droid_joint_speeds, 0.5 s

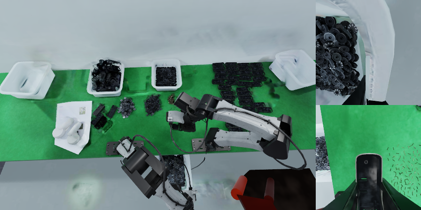R joints 57 54 44 -65 -11 -27, 70 -63 112, -2 31 -95, 100 -7 -5, 30. L joints -135 125 71 -45 -8 -47, -215 -17 -69, 20 1 -98, -98 -3 -20, 2. Camera -184 41 838, 46 0 -89, -3 -100 -2

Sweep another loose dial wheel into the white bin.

[-0.67, 0.35, 0.25, -0.23, -0.21, -0.63, 0.74, 0.00, 0.00, 0.00, 0.00, 0.00, 0.00, 1.00]
